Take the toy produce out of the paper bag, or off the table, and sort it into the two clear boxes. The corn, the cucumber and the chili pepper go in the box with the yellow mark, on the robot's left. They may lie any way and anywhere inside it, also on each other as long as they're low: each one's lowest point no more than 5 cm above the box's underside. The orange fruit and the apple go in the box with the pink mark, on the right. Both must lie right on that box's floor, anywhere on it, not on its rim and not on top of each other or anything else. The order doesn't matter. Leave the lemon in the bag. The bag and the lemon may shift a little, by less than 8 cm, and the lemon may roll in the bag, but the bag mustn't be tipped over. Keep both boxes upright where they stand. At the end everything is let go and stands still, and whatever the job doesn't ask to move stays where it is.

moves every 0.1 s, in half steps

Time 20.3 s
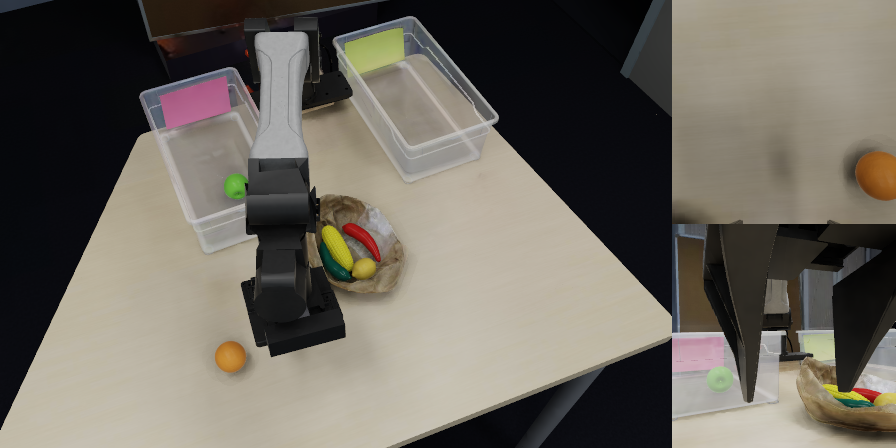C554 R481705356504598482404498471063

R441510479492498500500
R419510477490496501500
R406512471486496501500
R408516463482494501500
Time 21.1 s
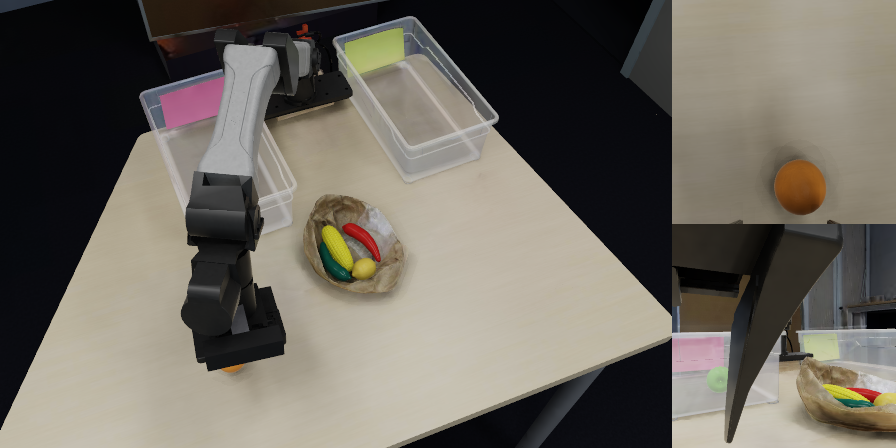C554 R463710350500597475404493473063

R488532469488490497500
R488534471488492497500
R489538479492494498500
R491538485494494496500
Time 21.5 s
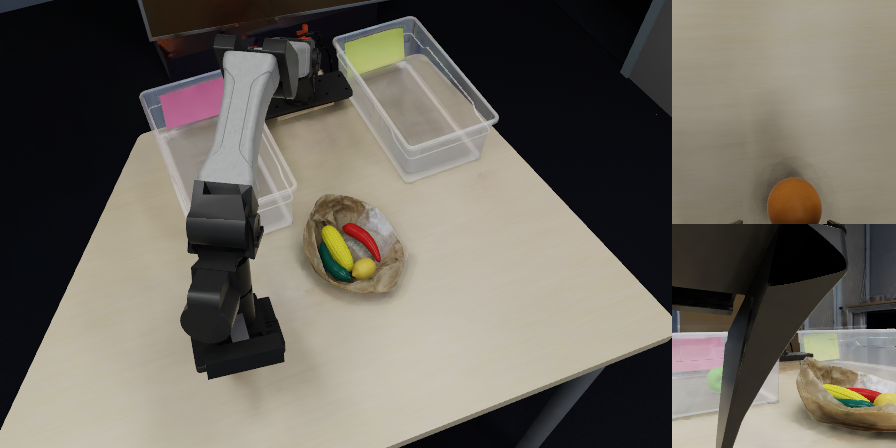C554 R462713347500596472404492472063

R491536485496494496500
R491532487496494496500
R491530487494494496500
R491524483492494496500
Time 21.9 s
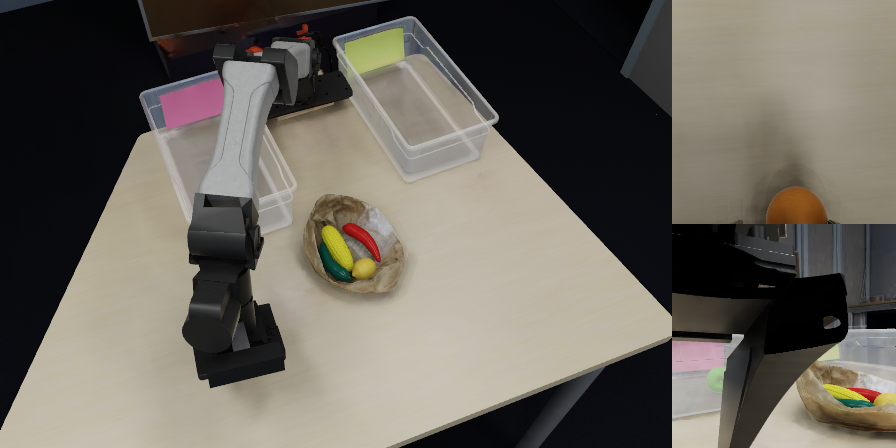C554 R462717347500596473404492472063

R493518484492494496500
R493516488494496496500
R493516490496496496500
R493514490496496496500
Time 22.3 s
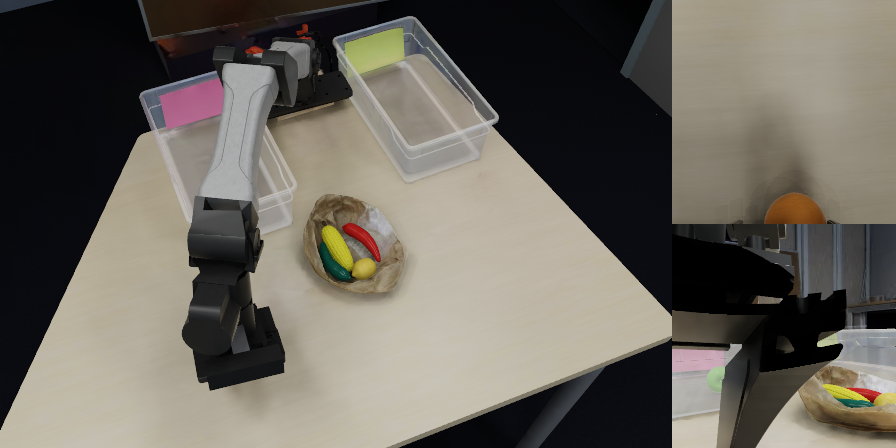C554 R462718346500596472404492472063

R493510490494496498500
R493502488492496498500
R493500488492496498500
R496500494496496498500
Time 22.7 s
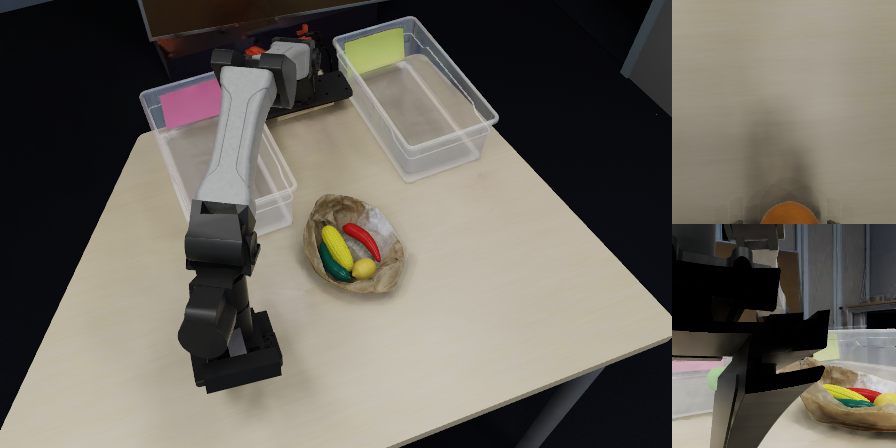C554 R461719345502595470405492471063

hold
hold
R504500502
R502498502
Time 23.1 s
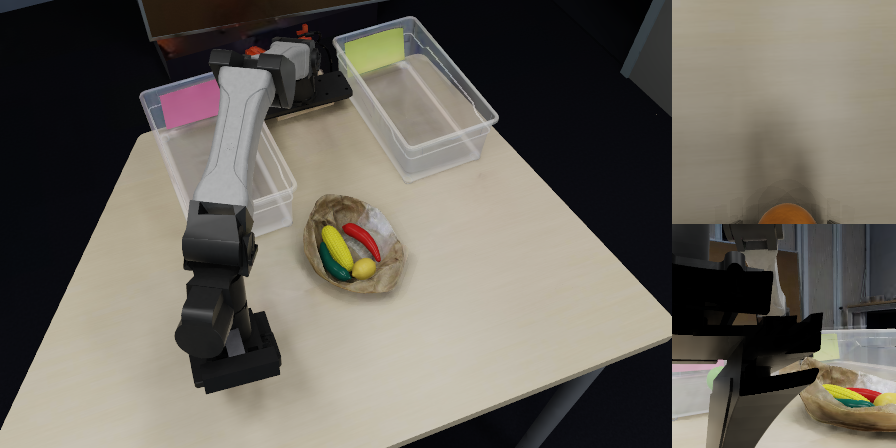C554 R461720345503595470405493470063

R502496502
R502496500
R502496500
R502496500
R502496500
R502496500
R502496500
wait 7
R500496502500500500460
R500496502500500500460
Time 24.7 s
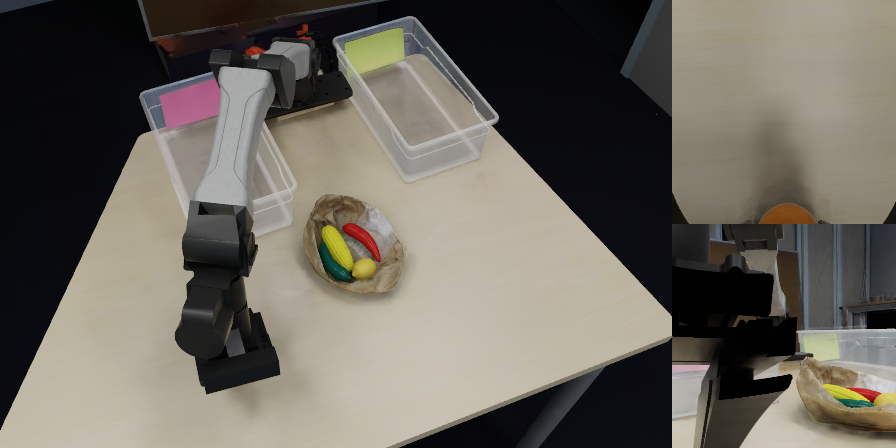C554 R461720345503595470405493470045

R500498502500500500460
R500498500500500500461
R500496502500500500462
R500498502500500500462
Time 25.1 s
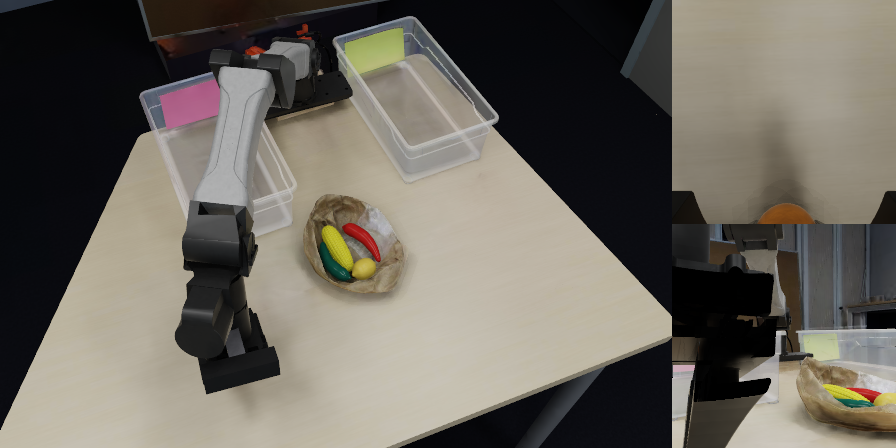C554 R461720345503595470405493470039

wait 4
R500476508
R499456516
R498422536
R497392550
R492378568
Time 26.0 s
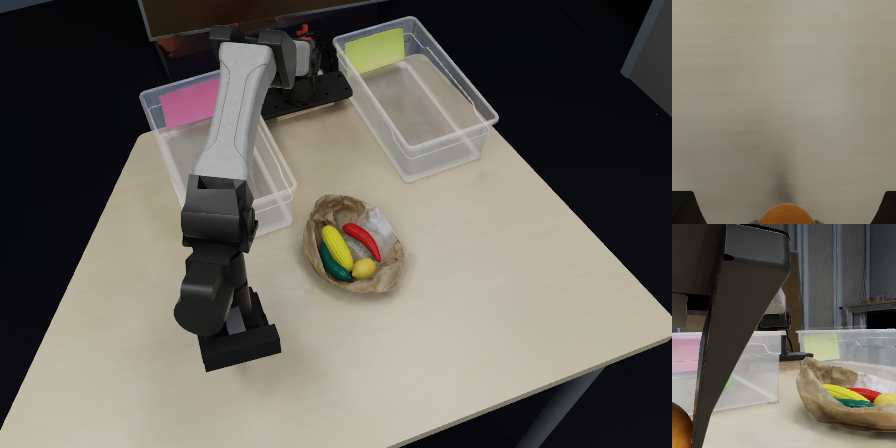C554 R461710351503596471405493470039

R488380577500500502490
R483400595506498500490
R480424607512496501490
R482452611516494501490
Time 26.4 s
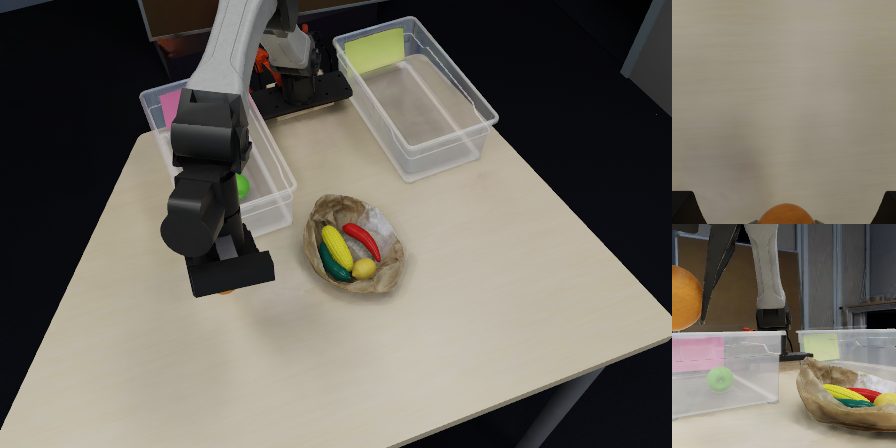C554 R460692364502595470405492470039

R484468605516494499490
R487474593514494499490
R487478589512494501490
R487480589512494501490
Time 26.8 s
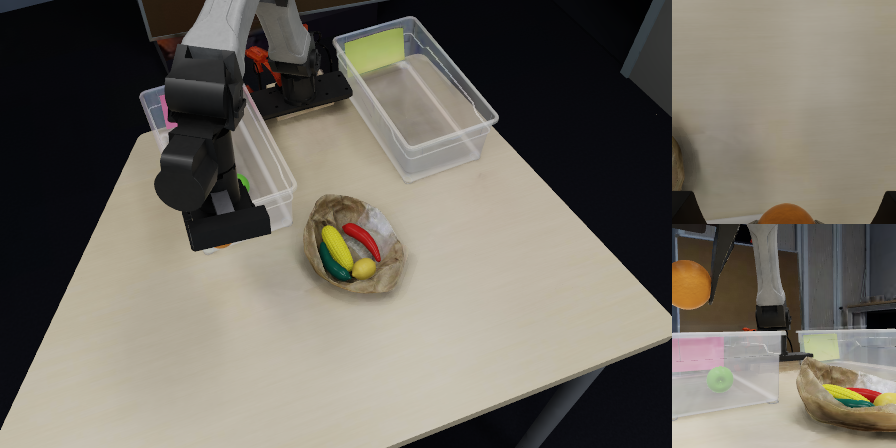C554 R458687379502597477406494467039

R489482588510494501490
R485488587510494501490
R483496589510494501490
R481502587510494501490
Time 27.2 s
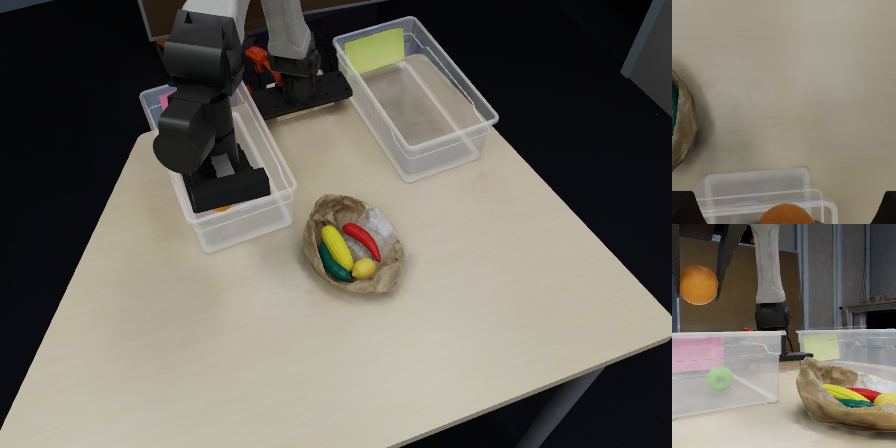C554 R456685393502598481406495466039

R481512587510494501490
R479520583510494501490
R479526579510494501490
R478530573508492500490
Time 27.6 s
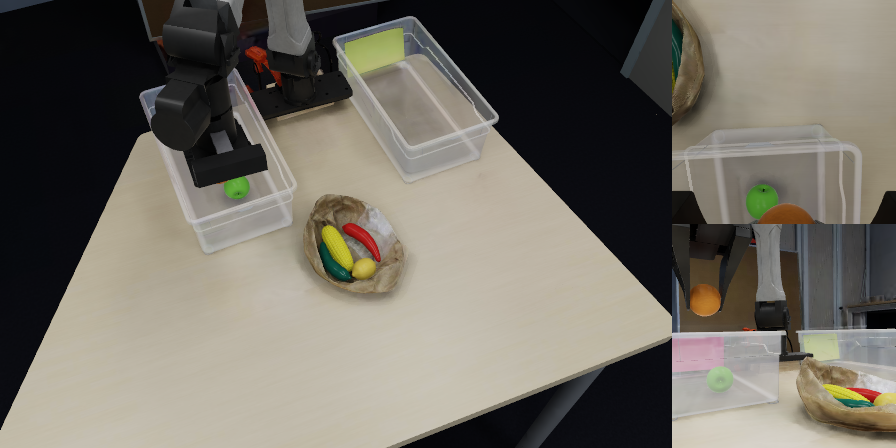C554 R454688409503599488407498464039

R476534569506492502490
R475532559502492504490
R473536553498494504490
R469540548496494506490
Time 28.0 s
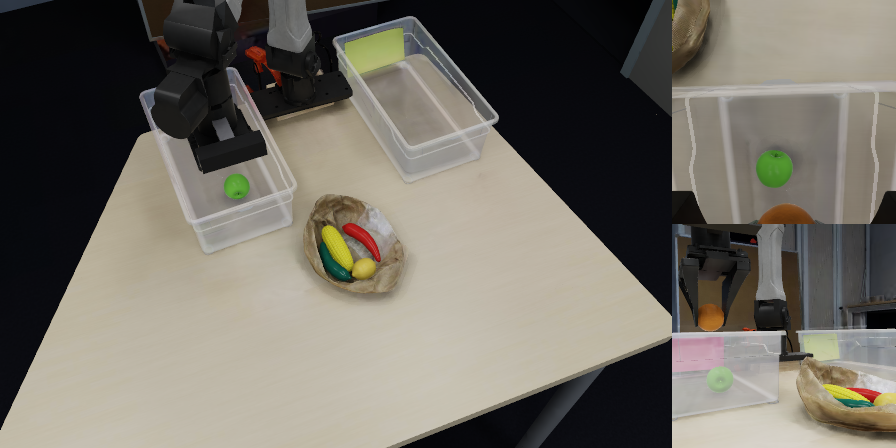C554 R452693423504600494407502463039

R472536534494494506490
R472542530494494506490
R470550528490494505490
R470560528492496506490
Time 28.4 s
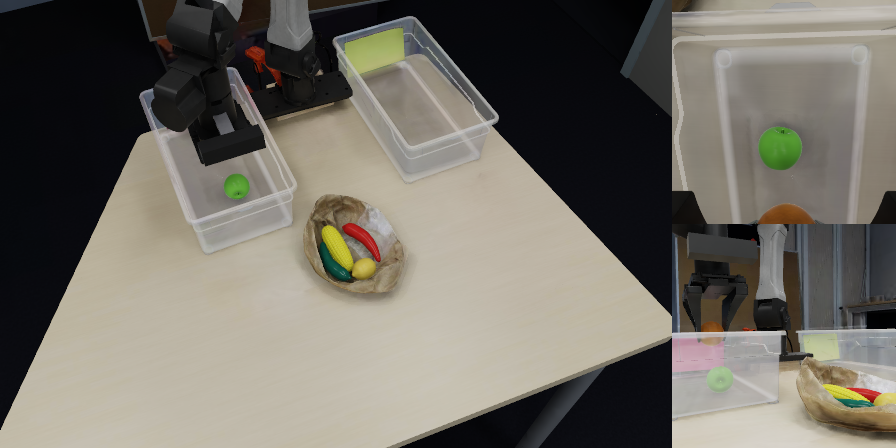C554 R451701433505600495407502463039

R471560522492496506490
R474542499490494507490
R475538487488494507490
R475534483488496507490
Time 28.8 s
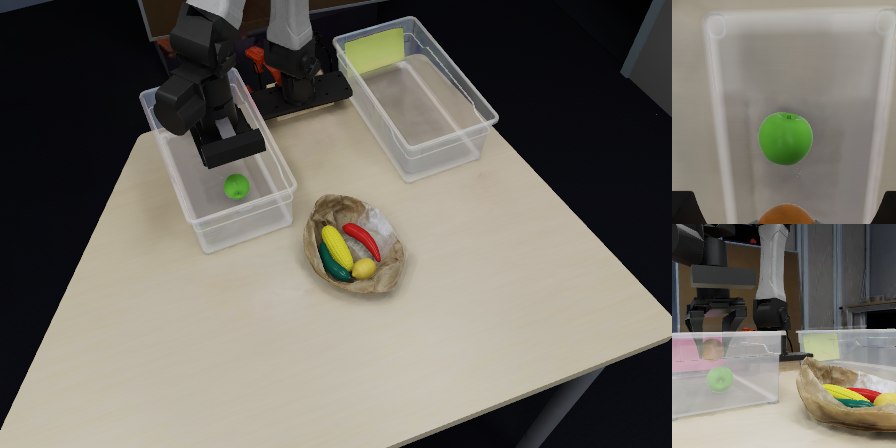C554 R449708437504600495408502461039

R477534487490498507490
R481532489492498506490
R483530487492498506490
R483528485494498504490
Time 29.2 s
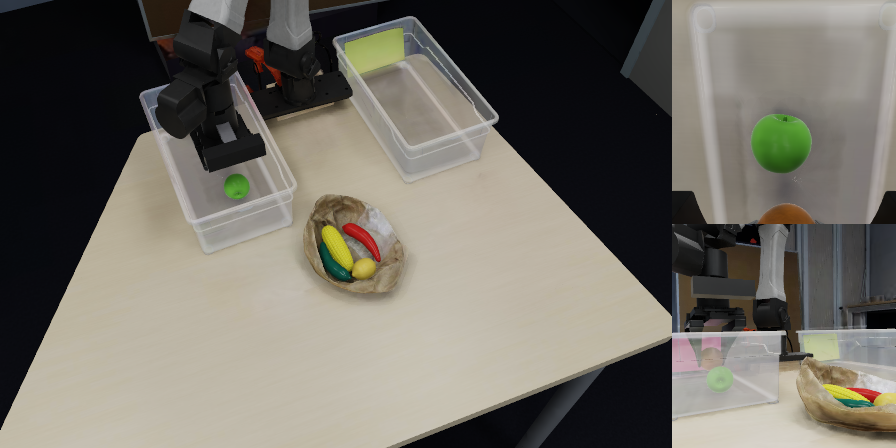C554 R449712438503600493408500461039

R483526487494498504490
R485526487
R489530489
R490526491
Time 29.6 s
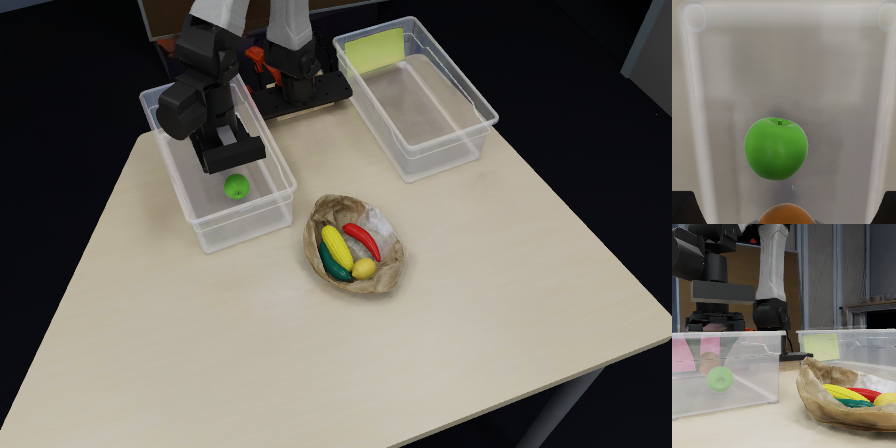C554 R448714437502600491408498461039

R491524489
R491520489
R490520491500500500523
R492518494500500500523
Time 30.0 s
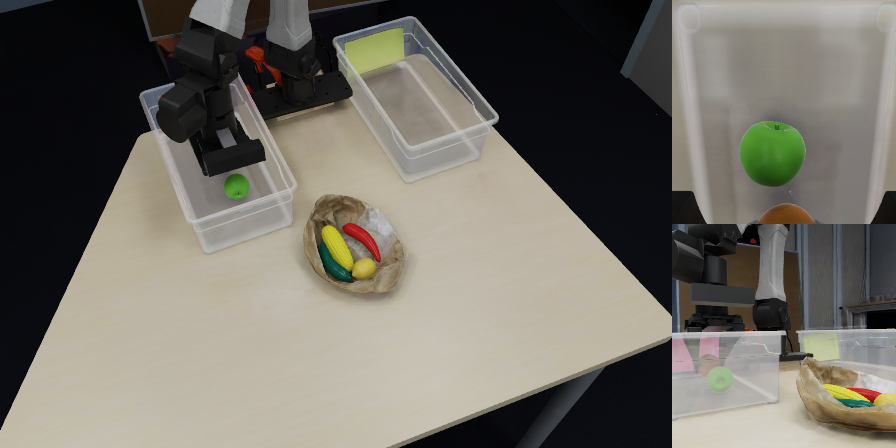C554 R447715437501600491408498461048

R492516496500500498522
R494516496
R494514496
R494512494
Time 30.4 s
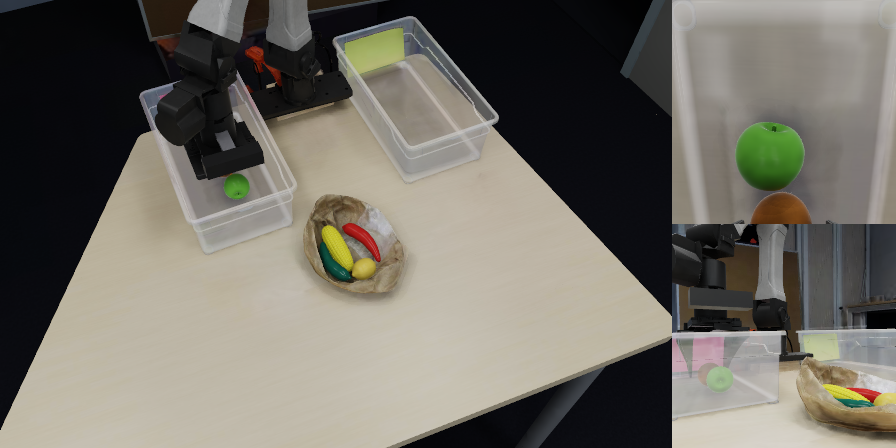C554 R447716437502600492408498461061

R496506494
R498502496
hold
hold
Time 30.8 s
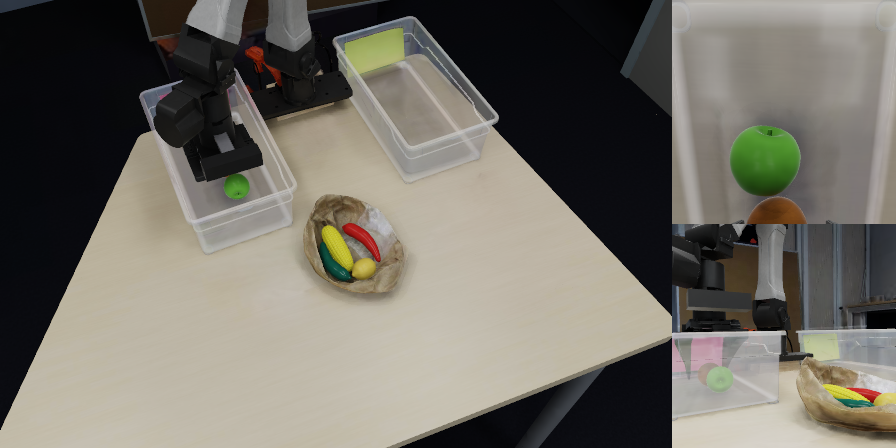C554 R447717436502600491408498460061

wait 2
R500476502
R500454502
R504412498
R506374494
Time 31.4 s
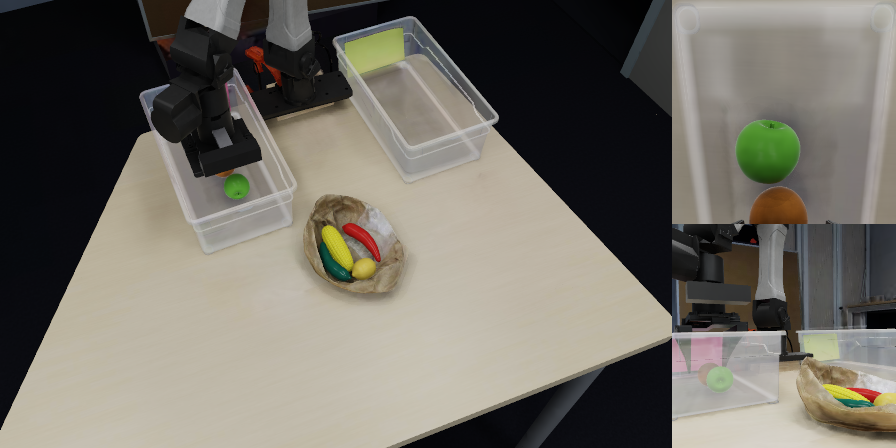C554 R446711436502600491408498461061

R519354481502496500500
R537356482508492496500
R561390481516490493500
R575420484521490491500
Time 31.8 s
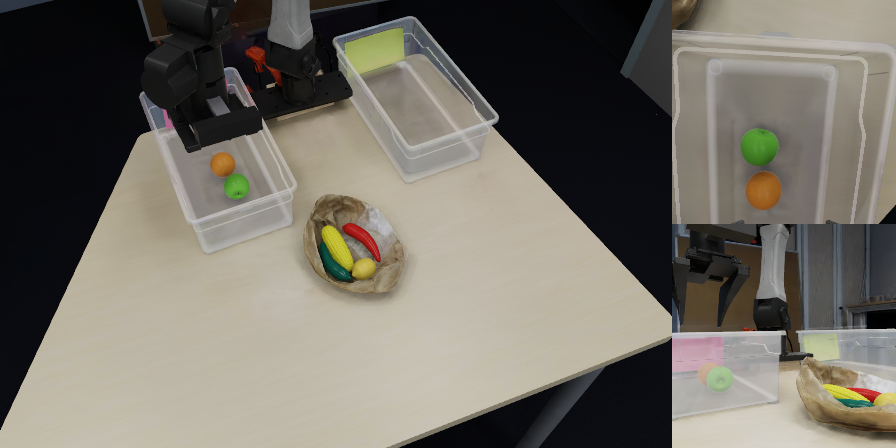C554 R448691426501599486411494454061

R575446486525494489500
R575466482527496491489
R576474474522496493489
R578478470518496495500
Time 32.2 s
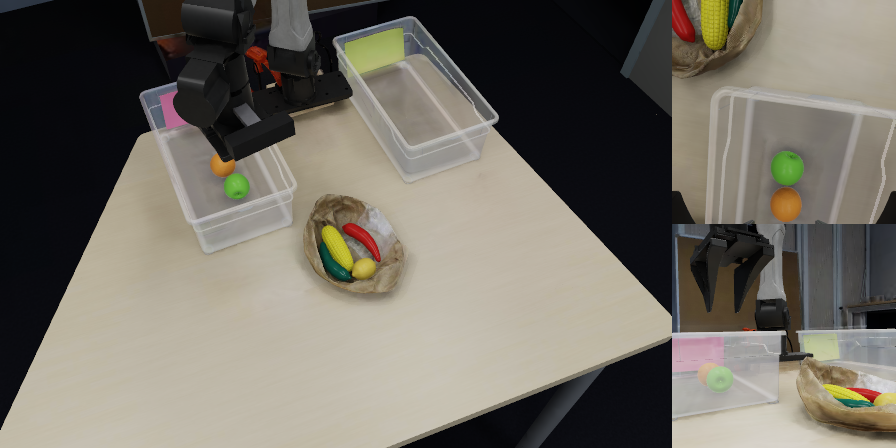C554 R460687419506600495416502446048

R578482468516496497495
R578488466516498499489
R578492466516496499500
R580496468514496499500
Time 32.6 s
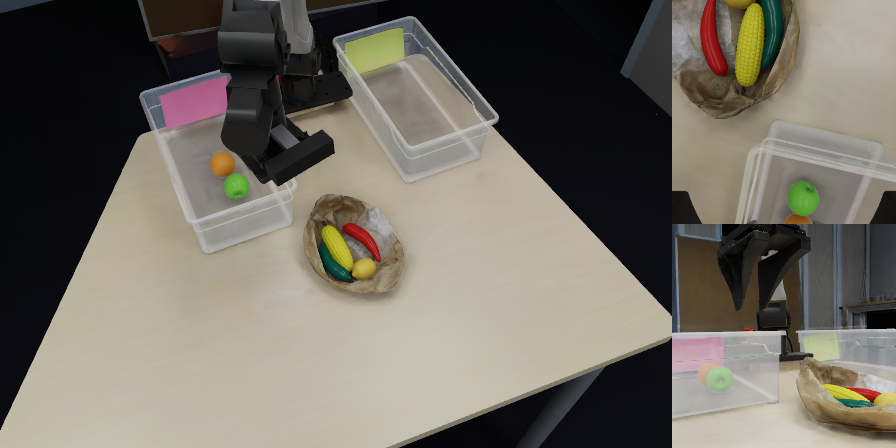C554 R471687411507600501420506440041

R580500470514496499500
R580500474514498499500
R582506475514496499500
R583510477514496499500
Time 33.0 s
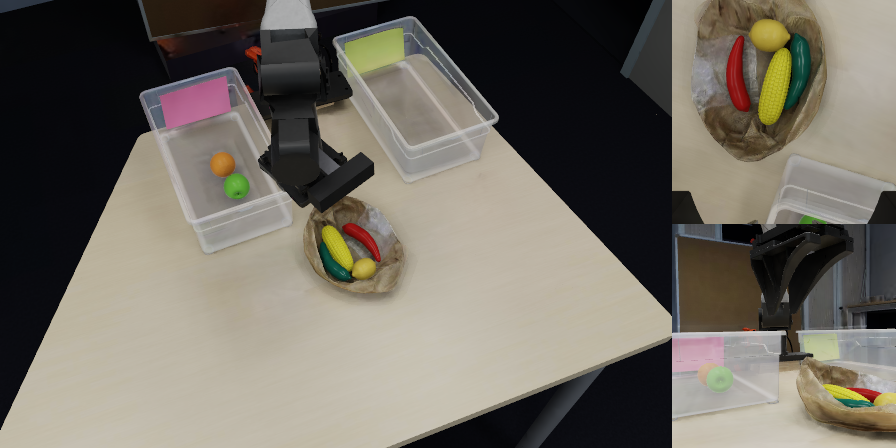C554 R483690404508600506424510436040

R573508482512496499500
R573510484512498499500
R575514484512498501500
R561508491510500501500
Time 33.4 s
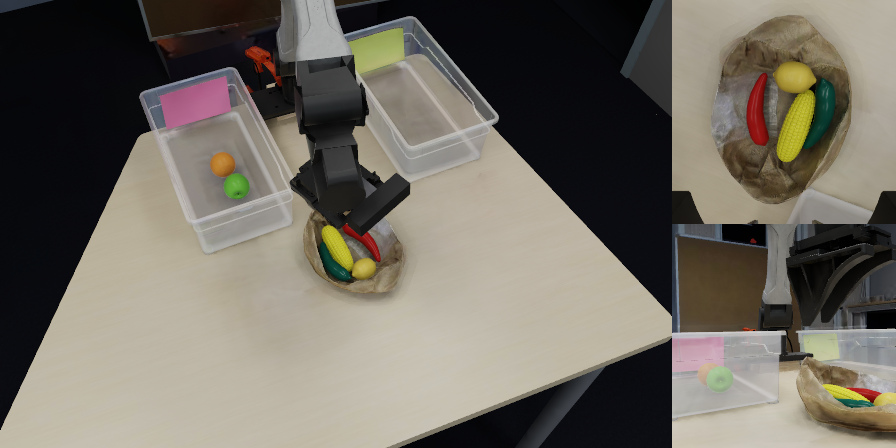C554 R494694399508599510428513432040

R560516495508500500500
R556516497506502500500
R546512493
R544516493
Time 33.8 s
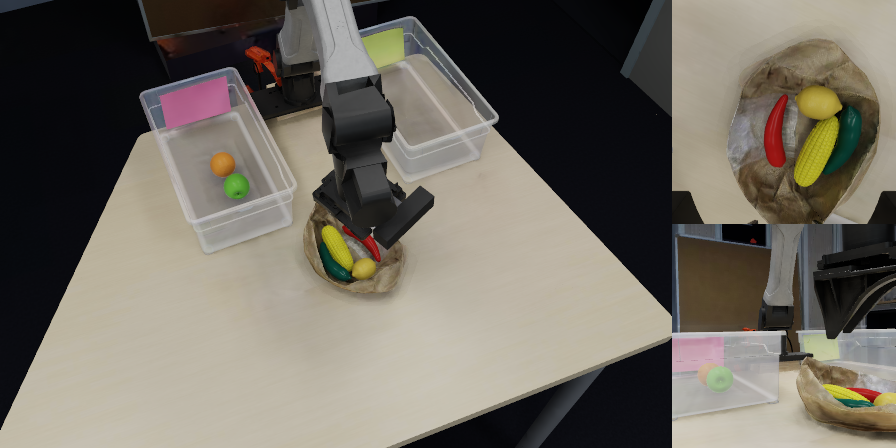C554 R501697399508599515429516431040

R541518490
R539518486498506502500
R537520486
R533518486496504500500
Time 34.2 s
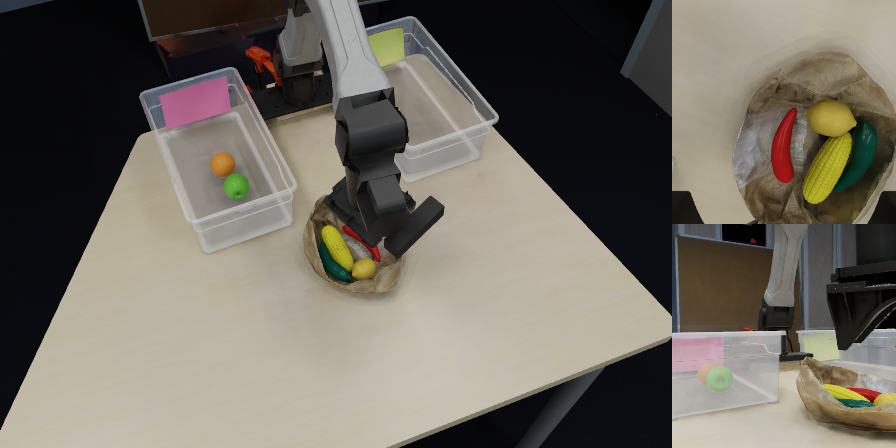C554 R504701399507598516429516432040

R527514487496504500500
R525514489496504500500
R522516493
R522518497
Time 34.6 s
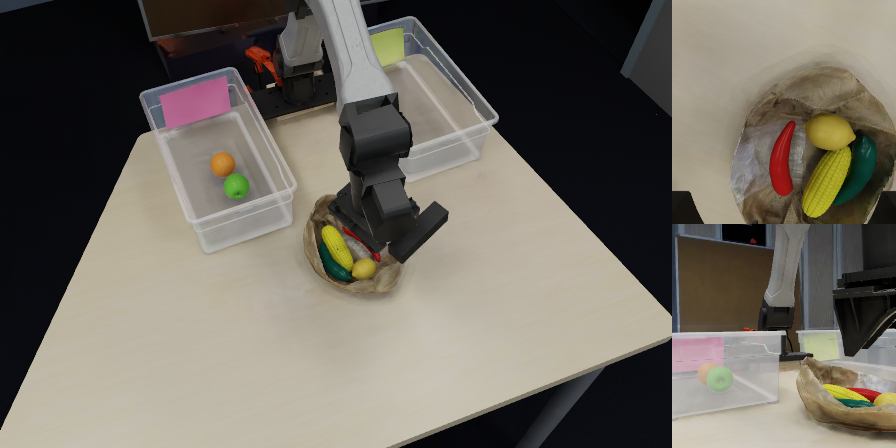C554 R506703397508599514428515432040

R520520501
R516516505
R514514507
R512510507
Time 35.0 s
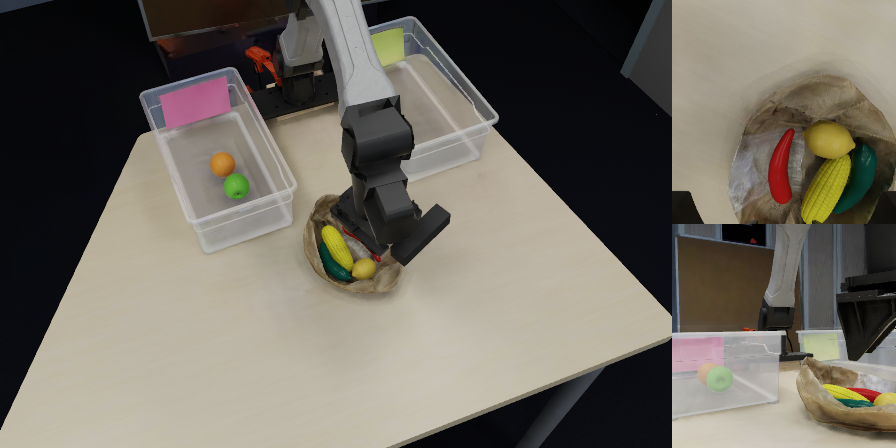C554 R507704396508599513428515432040

R512508507
R512508509
R512508509
R510508507
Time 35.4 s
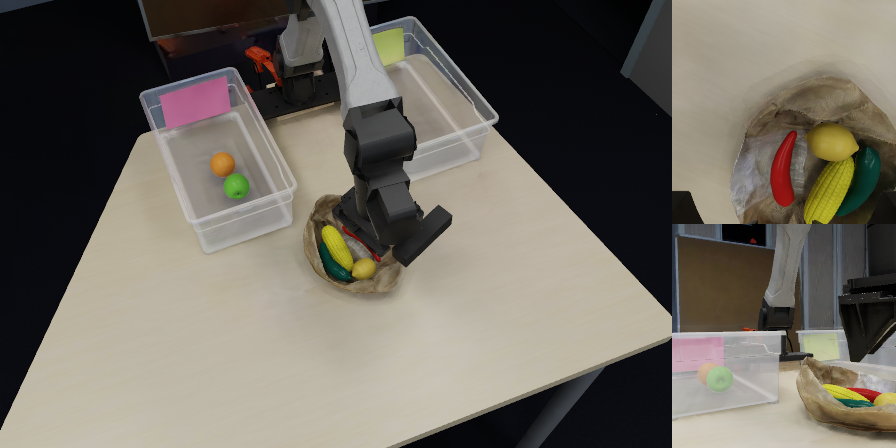C554 R508705397508599513428515432040

R506506506
R502502504
hold
hold
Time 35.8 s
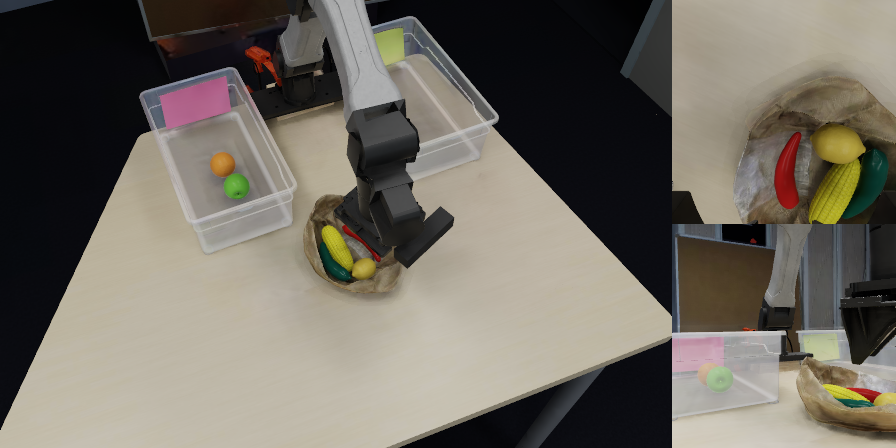C554 R508705398508599514427515433040

hold
R502516500500500500494
R504534502500500500494
R504546502500500498500
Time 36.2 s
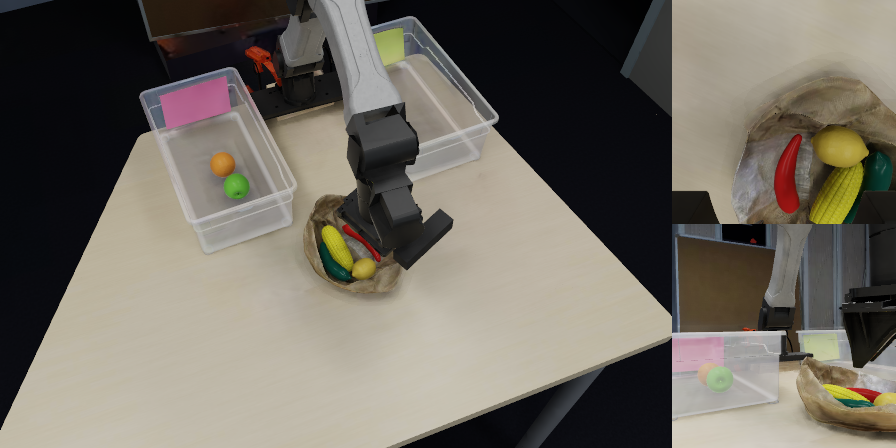C554 R508708398508599515427516433032

R506548500
R508538494
R508528492496502496500
R508522492
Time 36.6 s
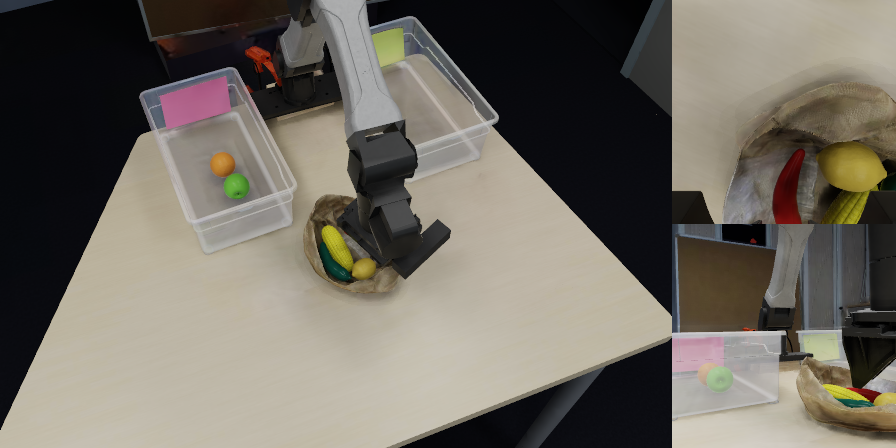C554 R509714399508598515427516434034

R506520494
R506520496
R506520498
R506520500
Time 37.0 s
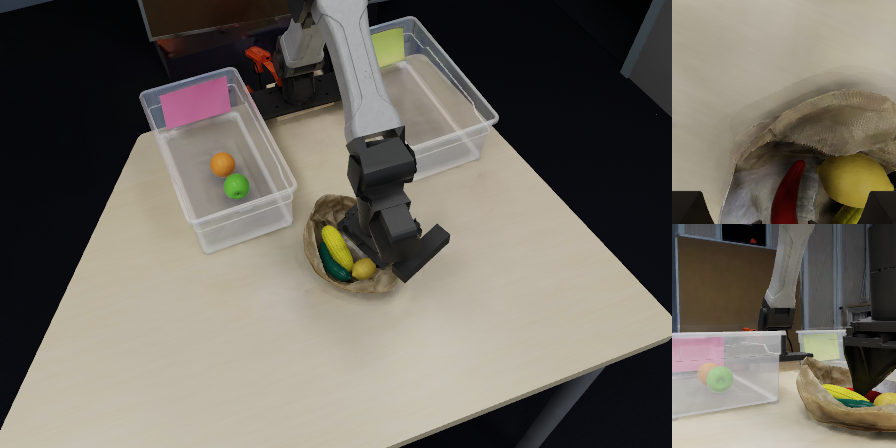C554 R509717399509599515427516434034

R504518500
R504512498
R502506496
R502504496
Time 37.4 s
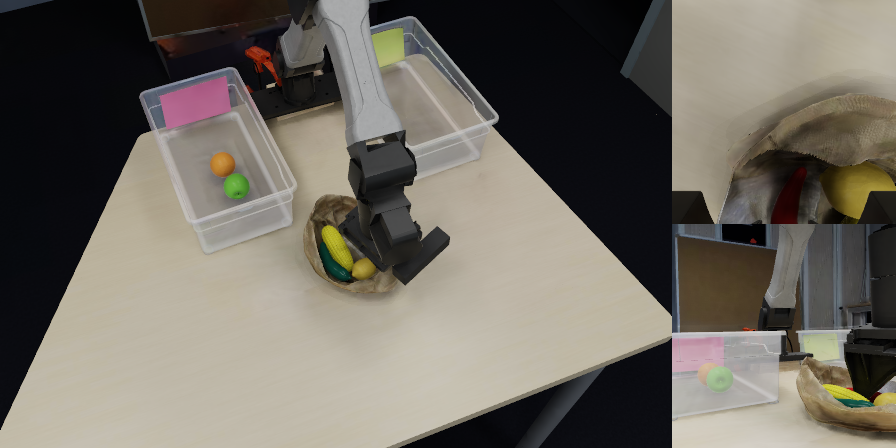C554 R509718399509599515427516434034

R502502498
hold
hold
R500502500502500498466
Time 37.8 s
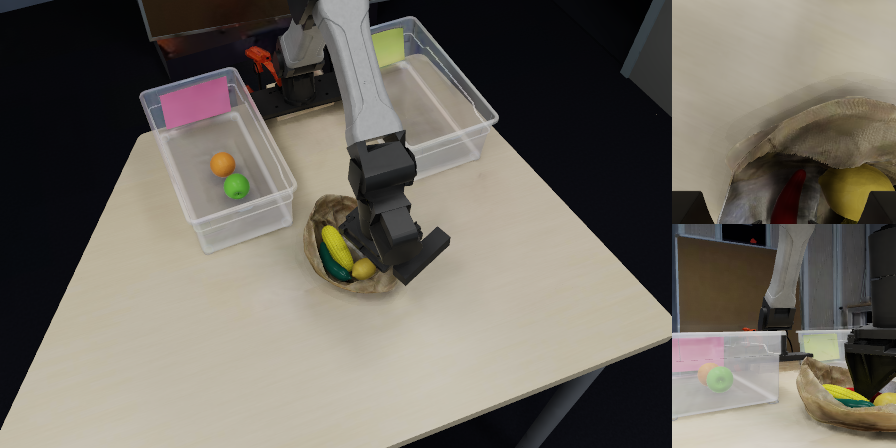C554 R510718399510599514427517434027

R500500500502500498466
R500500500502500498480
R498500498500498500484
R500500498500498500484
R498500498500498500485
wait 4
R500478502
R500456504
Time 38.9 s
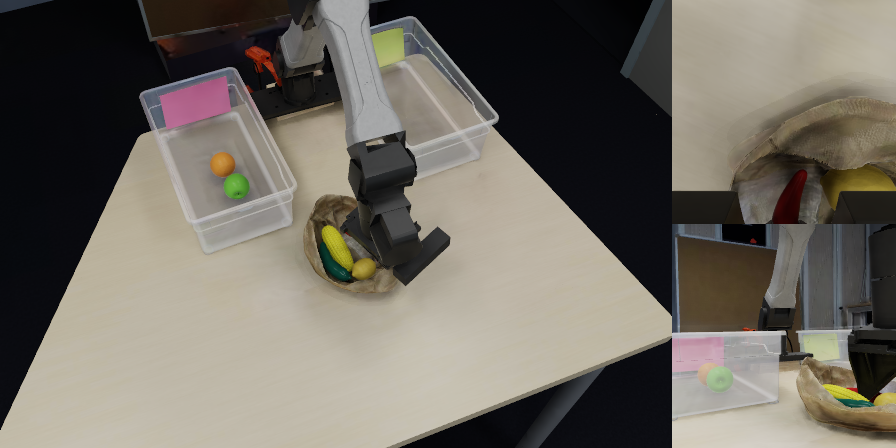C554 R510718399510598515427517434016

R503418514
R507382524498500500490
R511358549494506504490
R516340567488510505490
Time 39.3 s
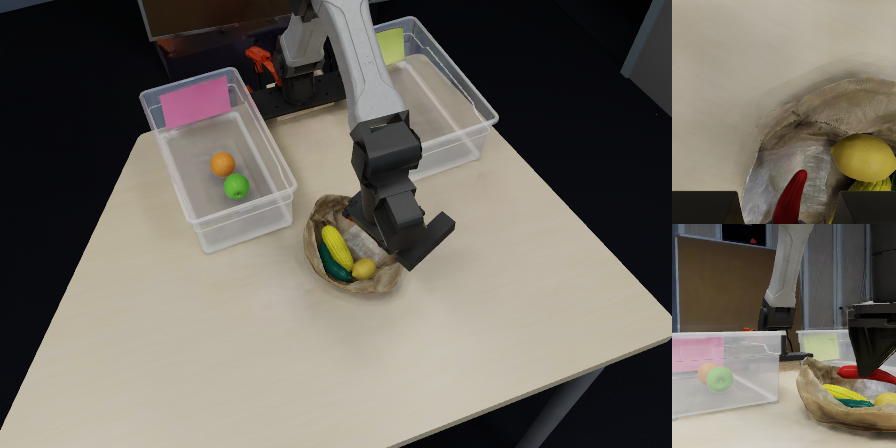C554 R511708402509598515427517434016

R513372557488512505490
R510396579489516509490
R504418598493522516490
R504432614493522518490
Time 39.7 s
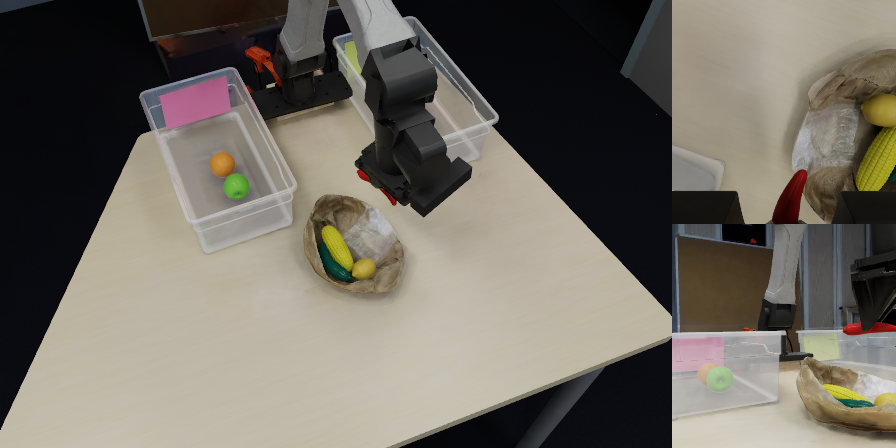C554 R516694412509599510424513436016

R504436614491522518490
R500446602489524517490
R497460596489526517490
R497470596489526517490
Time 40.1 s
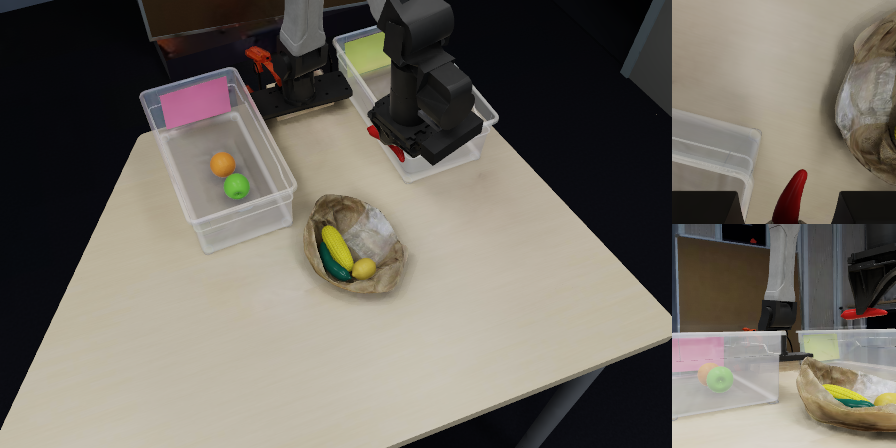C554 R520688428504600507420507440016

R497474596489524515490
R497480594487524515490
R497486592485526515490
R497492590485526515490
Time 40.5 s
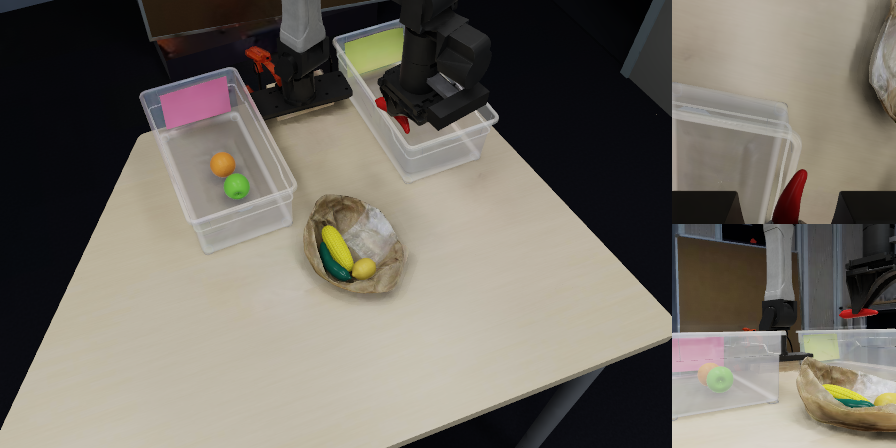C554 R523687443499600504417501444016

R497502588487528515490
R497510584485528513490
R496514578485528513490
R498524572485524509490
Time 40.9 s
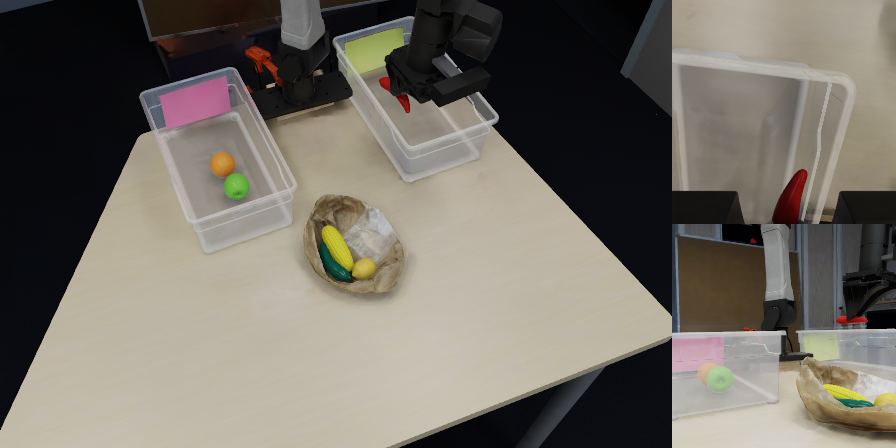C554 R525691457491600503415493448016

R500532564486522505490
R503530548486520499490
R510542537484518493490
R518552531485516489490
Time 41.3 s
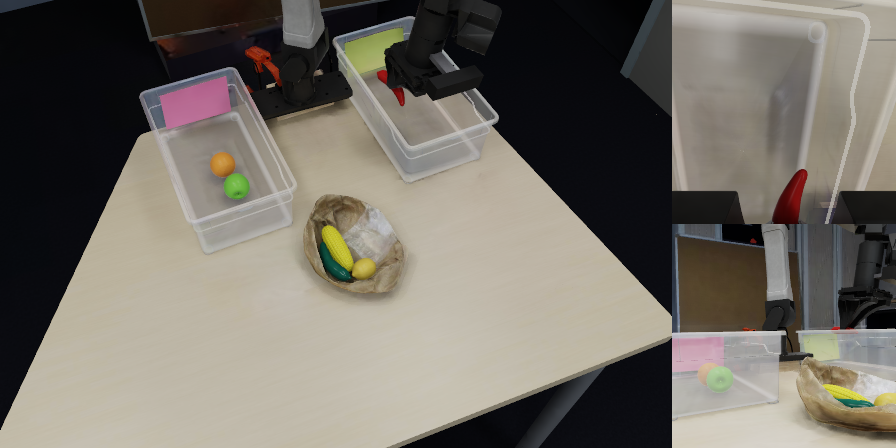C554 R524697468485599503413488452016

R517542519485512489490
R519546511487510489490
R522550505487510487490
R514546503488508491490
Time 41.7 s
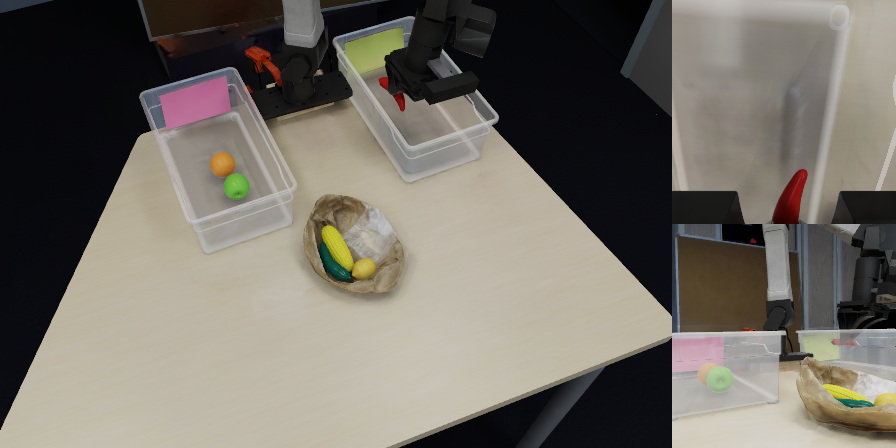C554 R525705472486599501412488454016

R512546501490508493490
R516540495490506491490
R512538495490506491490
R508534496490504493490
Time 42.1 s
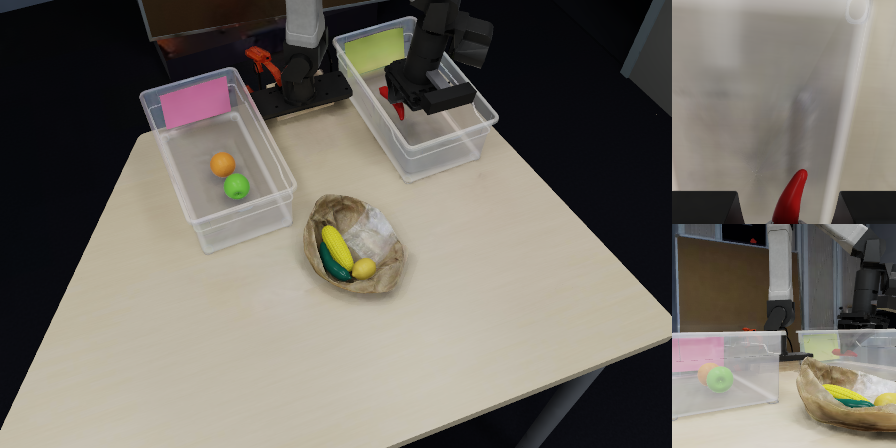C554 R526711473487599501411488455016

R508528496490504493490
R508526494492504494490
R506522492492504494490
R504522492492504494490
